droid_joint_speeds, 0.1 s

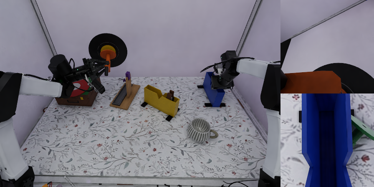R joints 0 124 103 -40 1 0, 539 -401 90, 46 -1 -89, 0 -100 1, 39. L joints -12 106 63 58 56 105, 444 166 298, 37 -92 13, 46 6 -88, 20. Camera -166 -6 654, 76 3 -65, 3 -100 -2

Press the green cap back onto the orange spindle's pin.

[0.03, -0.01, -0.02, 0.01, -0.03, -0.09, 1.00, 0.00, 0.00, 0.00, 0.00, 0.00, 0.00, 1.00]
